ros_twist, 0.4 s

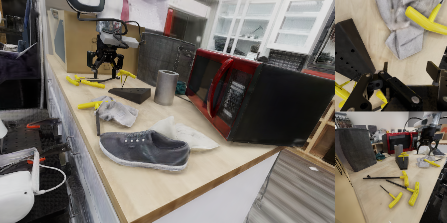R 391 66 105, 0 3 -100, -99 -12 -1, 75. Camera 136 -652 294, 62 69 -37, 78 -59 19

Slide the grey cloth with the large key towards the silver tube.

twist: {linear: {x: 0.007, y: -0.256, z: -0.022}, angular: {x: 0.00, y: -0.02, z: 0.07}}
gripper: {position: 0.088}
